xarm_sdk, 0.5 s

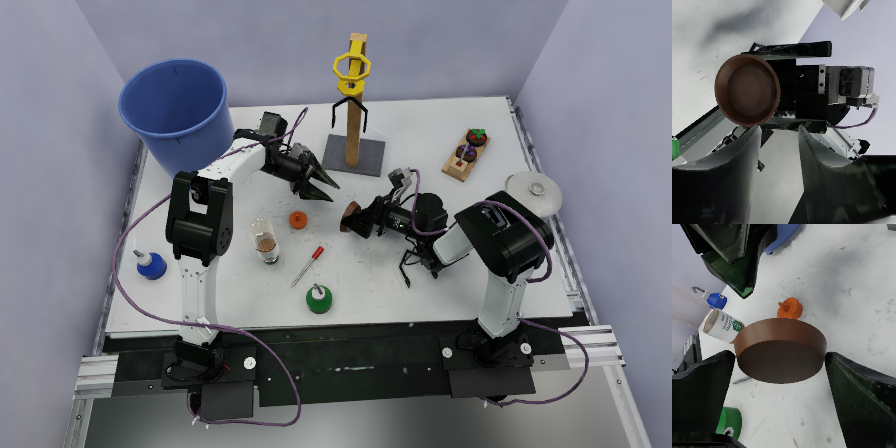R 321 -31 90, 53 84 -11, 59 -46 -66, 83. L 363 20 138, -13 -86 -50, 44 -50 74, 32. Camera -158 35 957, 47 -2 -88, -5 -100 0
right.set_servo_cartesian([321.4, -31.2, 90.2, -99.7, -47.7, -25.3])
right.set_gripper_position(775)
left.set_servo_cartesian([363.1, 20.1, 137.7, 123.9, 26.4, 8.0])
left.set_gripper_position(298)

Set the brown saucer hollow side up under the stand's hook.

right.set_servo_cartesian([321.5, -31.2, 93.8, -98.5, -48.3, -25.9])
right.set_gripper_position(399)
left.set_servo_cartesian([361.2, 4.0, 131.2, 124.2, 26.4, 8.1])
left.set_gripper_position(295)
